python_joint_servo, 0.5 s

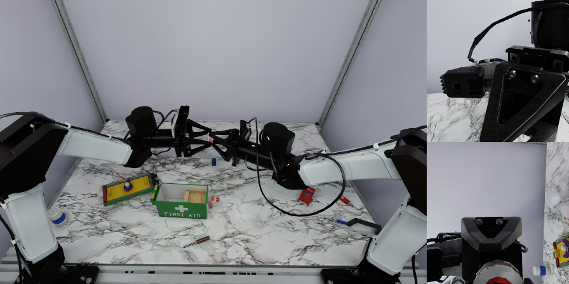R joints 49 96 50 45 -13 86, 306 -4 249, 49 87 -1, 7 -5 -100, 32. L joints -35 106 59 52 55 0, 308 15 253, 0 -100 4, -100 -1 -8, 56. Camera -175 -1 643, 76 0 -65, 1 -100 1
right.servo_j([0.847, 1.679, 0.874, 0.784, -0.224, 1.496])
right.gripper.move(0.032)
left.servo_j([-0.604, 1.851, 1.022, 0.916, 0.962, -0.003])
left.gripper.move(0.056)

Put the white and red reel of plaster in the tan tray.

right.gripper.move(0.000)
left.servo_j([-0.605, 1.853, 1.022, 0.902, 0.948, 0.008])
